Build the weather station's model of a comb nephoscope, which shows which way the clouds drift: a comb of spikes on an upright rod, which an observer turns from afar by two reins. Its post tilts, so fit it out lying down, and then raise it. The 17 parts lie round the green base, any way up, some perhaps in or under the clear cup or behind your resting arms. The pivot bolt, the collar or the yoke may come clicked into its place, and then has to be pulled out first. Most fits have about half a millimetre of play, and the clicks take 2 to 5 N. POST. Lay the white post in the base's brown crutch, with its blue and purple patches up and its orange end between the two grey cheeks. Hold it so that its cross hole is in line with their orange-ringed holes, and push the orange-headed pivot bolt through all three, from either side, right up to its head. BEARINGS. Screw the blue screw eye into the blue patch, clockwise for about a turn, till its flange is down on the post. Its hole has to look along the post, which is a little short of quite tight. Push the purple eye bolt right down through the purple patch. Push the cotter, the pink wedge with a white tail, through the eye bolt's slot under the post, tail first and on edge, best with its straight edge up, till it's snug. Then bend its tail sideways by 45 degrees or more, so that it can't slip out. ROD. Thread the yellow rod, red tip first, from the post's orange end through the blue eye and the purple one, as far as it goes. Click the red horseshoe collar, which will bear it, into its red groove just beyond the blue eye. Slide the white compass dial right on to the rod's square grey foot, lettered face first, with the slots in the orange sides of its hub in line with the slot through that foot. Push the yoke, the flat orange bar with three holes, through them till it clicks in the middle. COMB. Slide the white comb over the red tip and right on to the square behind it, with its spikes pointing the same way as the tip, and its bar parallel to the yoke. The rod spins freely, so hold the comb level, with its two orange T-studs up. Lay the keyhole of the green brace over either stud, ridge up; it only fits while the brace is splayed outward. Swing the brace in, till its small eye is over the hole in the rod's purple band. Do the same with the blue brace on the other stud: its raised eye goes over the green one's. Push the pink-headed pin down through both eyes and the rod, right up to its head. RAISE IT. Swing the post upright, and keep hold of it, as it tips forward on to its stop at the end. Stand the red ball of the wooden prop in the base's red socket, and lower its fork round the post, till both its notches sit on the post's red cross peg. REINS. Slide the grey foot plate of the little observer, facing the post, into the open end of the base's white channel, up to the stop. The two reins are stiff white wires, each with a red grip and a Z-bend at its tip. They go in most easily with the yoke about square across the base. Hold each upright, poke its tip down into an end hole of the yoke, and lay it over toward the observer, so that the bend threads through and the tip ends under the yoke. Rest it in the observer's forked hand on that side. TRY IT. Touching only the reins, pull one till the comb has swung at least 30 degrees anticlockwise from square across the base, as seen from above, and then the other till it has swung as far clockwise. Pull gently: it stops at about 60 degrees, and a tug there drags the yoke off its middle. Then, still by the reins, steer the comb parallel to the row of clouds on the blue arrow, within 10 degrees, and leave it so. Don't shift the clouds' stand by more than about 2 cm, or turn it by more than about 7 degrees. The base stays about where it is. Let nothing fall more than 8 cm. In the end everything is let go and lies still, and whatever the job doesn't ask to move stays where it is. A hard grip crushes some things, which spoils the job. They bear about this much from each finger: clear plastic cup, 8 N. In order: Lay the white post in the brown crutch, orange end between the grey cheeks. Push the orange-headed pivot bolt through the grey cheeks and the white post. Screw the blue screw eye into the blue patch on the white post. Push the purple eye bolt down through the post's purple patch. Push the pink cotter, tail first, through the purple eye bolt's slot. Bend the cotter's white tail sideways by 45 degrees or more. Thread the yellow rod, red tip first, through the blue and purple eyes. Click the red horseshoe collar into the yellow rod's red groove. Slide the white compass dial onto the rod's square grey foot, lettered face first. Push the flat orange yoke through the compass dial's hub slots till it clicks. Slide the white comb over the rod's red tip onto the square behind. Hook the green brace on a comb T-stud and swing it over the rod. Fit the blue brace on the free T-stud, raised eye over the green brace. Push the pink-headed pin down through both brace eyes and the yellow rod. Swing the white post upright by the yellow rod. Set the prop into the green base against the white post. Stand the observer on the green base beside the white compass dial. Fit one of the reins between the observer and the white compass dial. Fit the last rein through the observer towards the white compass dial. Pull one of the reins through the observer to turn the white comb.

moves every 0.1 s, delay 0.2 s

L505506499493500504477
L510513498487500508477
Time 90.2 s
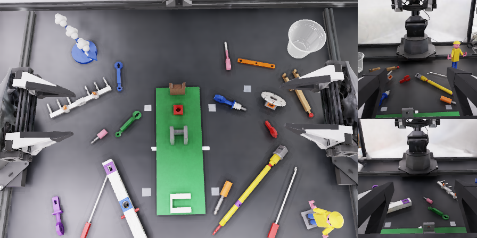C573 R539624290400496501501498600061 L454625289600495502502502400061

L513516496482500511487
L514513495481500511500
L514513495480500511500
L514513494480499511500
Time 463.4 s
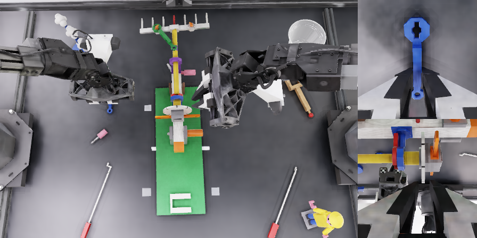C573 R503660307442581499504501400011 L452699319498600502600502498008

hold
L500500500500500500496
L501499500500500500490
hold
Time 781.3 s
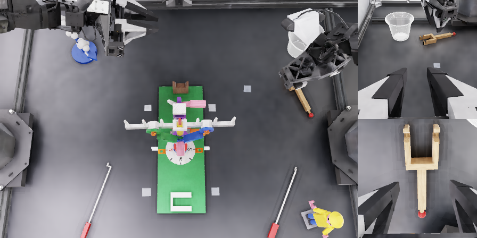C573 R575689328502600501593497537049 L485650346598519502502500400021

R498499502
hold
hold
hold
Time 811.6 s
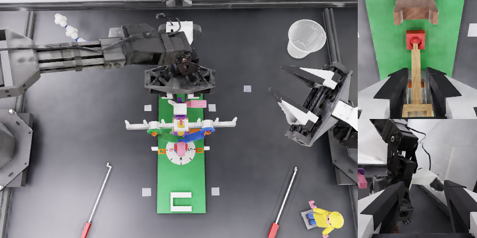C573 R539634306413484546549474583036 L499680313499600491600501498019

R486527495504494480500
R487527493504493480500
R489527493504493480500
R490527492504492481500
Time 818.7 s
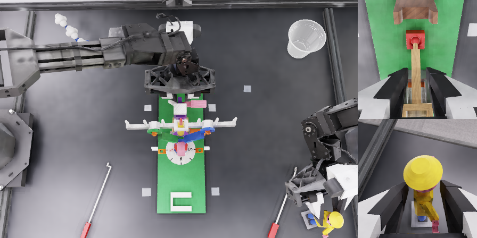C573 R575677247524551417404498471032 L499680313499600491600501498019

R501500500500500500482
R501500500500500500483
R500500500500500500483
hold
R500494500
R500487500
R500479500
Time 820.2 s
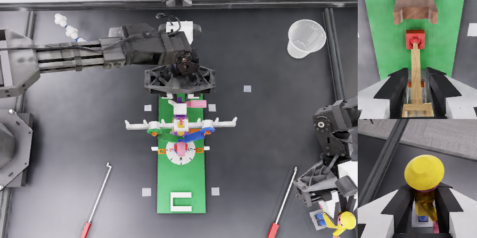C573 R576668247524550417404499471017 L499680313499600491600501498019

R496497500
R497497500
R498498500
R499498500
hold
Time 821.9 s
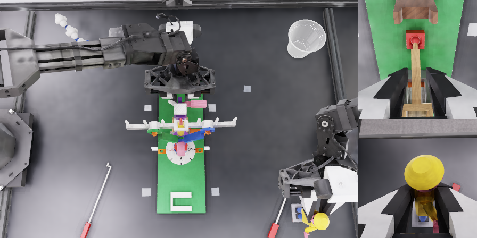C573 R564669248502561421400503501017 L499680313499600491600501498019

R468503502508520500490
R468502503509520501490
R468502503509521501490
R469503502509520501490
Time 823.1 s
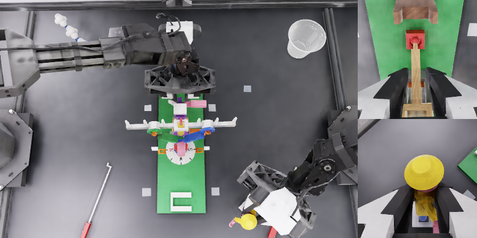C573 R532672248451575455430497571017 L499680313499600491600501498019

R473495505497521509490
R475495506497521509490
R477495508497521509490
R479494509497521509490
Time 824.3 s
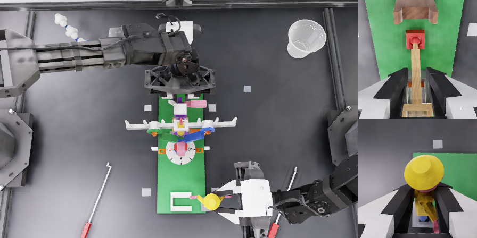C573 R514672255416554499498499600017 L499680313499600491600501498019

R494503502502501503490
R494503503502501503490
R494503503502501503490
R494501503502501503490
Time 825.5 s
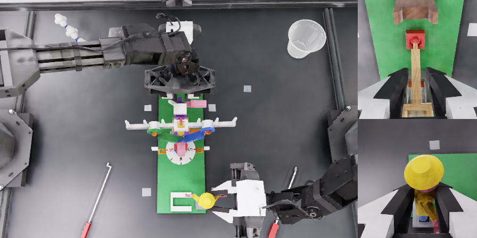C573 R511675255414552501501498600017 L499680313499600491600501498019

hold
hold
hold
hold
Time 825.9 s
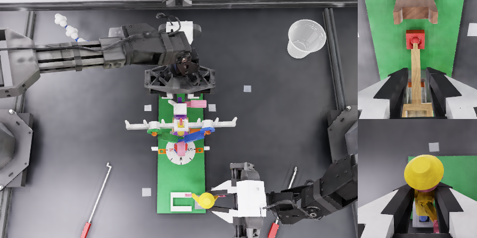C573 R511675255414551502500498600017 L499680313499600491600501498019

hold
R499502500
R499504501
R497503501
R495503502
R493502502
R491501502
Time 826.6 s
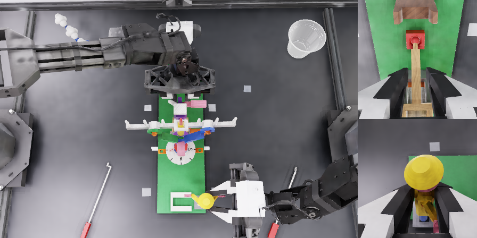C573 R511676255414551501500498600017 L499680313499600491600501498019

R491501501
R491501501
R493501501
R496501501
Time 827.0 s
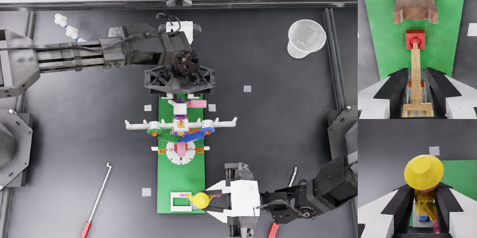C573 R508676255414550501501498600017 L499680313499600491600501498019

R498502500
hold
hold
hold
hold
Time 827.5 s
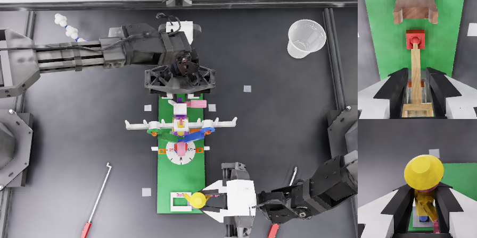C573 R507676256414550502501498600017 L499680313499600491600501498019

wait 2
R497500500
R494500500
R492499501
R492499500
R492499500
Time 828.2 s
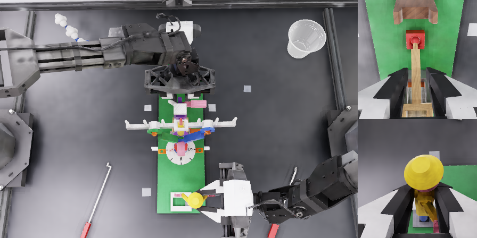C573 R505676255414551501501498600017 L499680313499600491600501498019

R492500501
R495499500
R498499500
hold
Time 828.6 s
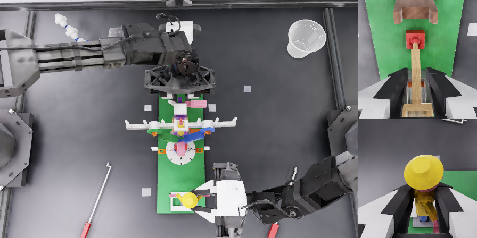C573 R503676256414551501501498600017 L499680313499600491600501498019

hold
R496499500
R492500500
R494500501
R494500501
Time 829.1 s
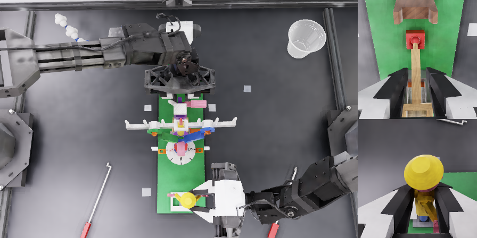C573 R502676256414551502501498600017 L499680313499600491600501498019

R494500500
R493500500
R494499501499500501490
R496498502
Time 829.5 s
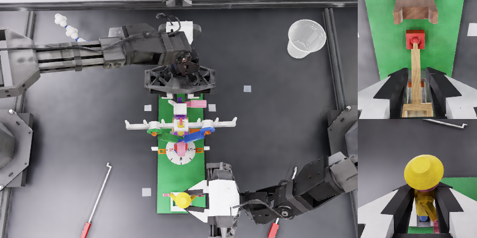C573 R499676256414551502501498600017 L499680313499600491600501498019

R497497502
R498497501
R499498500
R501499499
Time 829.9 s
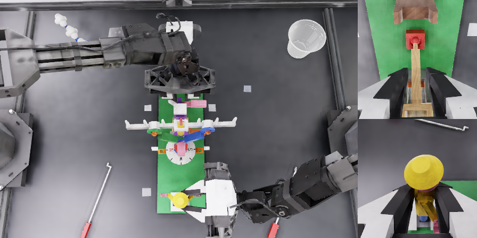C573 R498676256414550501500498600017 L499680313499600491600501498019

hold
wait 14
R500499500500500499514
hold
R500499500501500500496
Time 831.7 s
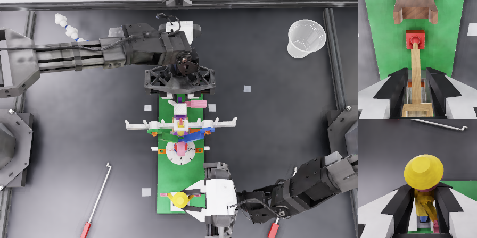C573 R498676256414550502501499600018 L499680313499600491600501498019

R499498500501500501489
R499498499501499500494
hold
hold
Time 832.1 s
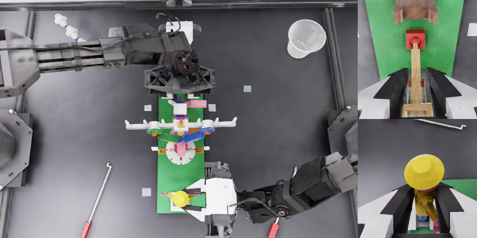C573 R498676256414551502502499600018 L499680313499600491600501498019

hold
R499499500499500500508
R499499499499500500508
R499499500500500501505
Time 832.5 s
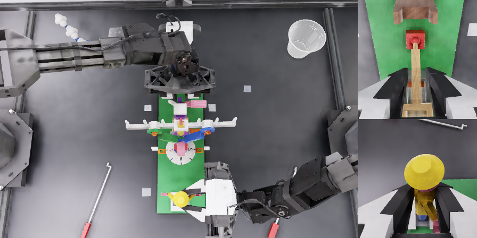C573 R498676256414551502501498600019 L499680313499600491600501498019

R499498500
hold
hold
R505498500
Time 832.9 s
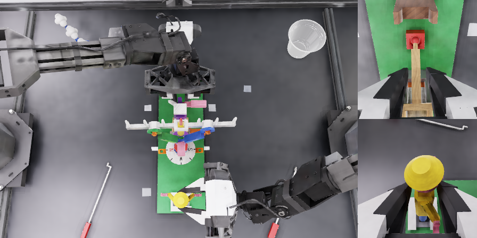C573 R498676256414551502500498600025 L499680313499600491600501498019

R510495500499501500500
R515492499
R517493498
R516496498
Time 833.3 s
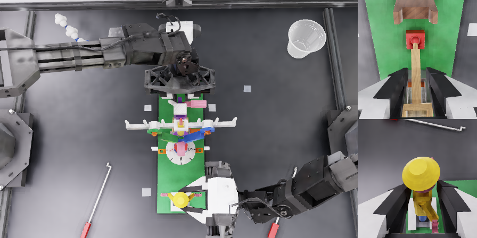C573 R499674256413550502502500600025 L499680313499600491600501498019

R514498499
R513499500
R512498499
R512499499
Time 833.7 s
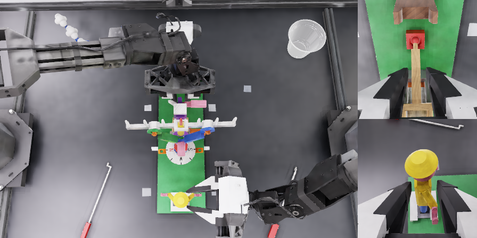C573 R503672256413550502503500600025 L499680313499600491600501498019

R512499498
R511500498
R509501499
R507502499
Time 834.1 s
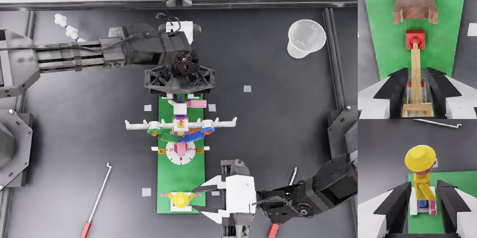C573 R506670256413550502503500600025 L499680313499600491600501498019

R505504499
R504504499
R504504499
R504504499
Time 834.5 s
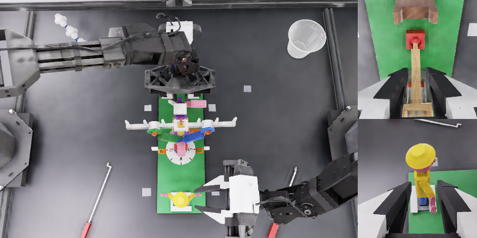C573 R507669256413550502503500600025 L499680313499600491600501498019

R503503499
R502502499
hold
hold
hold
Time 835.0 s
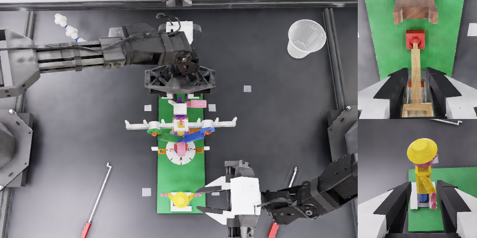C573 R508670256414550502502499600025 L499680313499600491600501498019

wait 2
L491489504501498501500
L481478507502496503500
L471462511504493504500
L464453516505491505500
L460450518505490506500
L459450518505490506500
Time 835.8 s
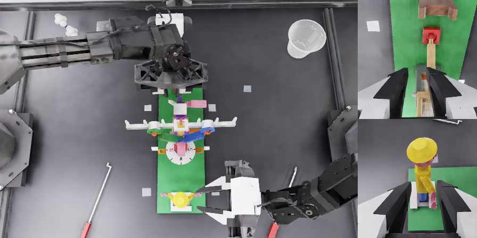C573 R508670256414550502502499600025 L492672315496600494600505503019

L458451517505490506500
L458451516505490507500
L457453512505491507500
L456454509506491507500
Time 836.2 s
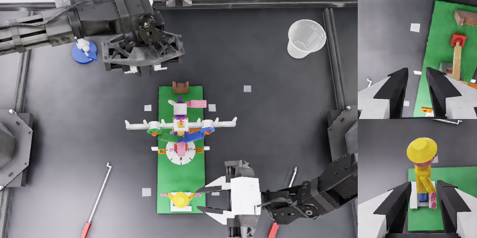C573 R508670256414550502502499600025 L478654321489599499598511514019

L465472493504496504500
L472492478502500502500
L479505471501503501500
L487514466500506500500
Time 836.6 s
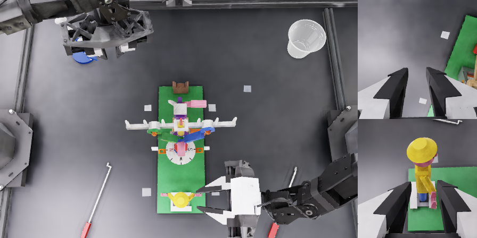C573 R508670256414550502502499600025 L464640321483599503596516523019

L491520465499507500500
L493524464498507499500
L495517475499504500500
L496517475499505500500
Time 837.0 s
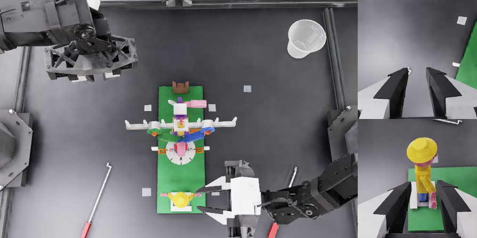C573 R508670256414550502502499600025 L459644310484599504598515517019

L495521472499505500500
L495524464498507499500
L496518474498505500500
L496518475499505500500
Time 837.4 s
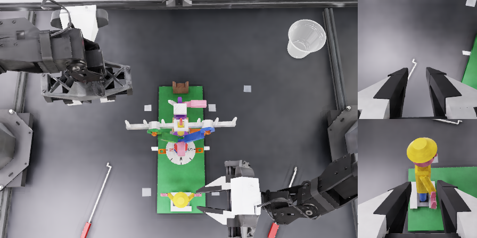C573 R508670256414550502502499600025 L456650301487599504599513511019

L494522471499505500500
L494525464498507500500
L496518474499506501500
L495518475499505501500
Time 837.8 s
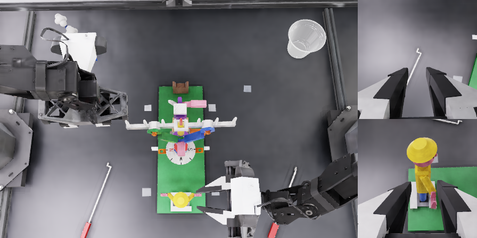C573 R508670256414550502502499600026 L454656292489599503599511504019

L494521472499505500500
L493525465498507500500
L495519474499506500500
L494519475499505501500
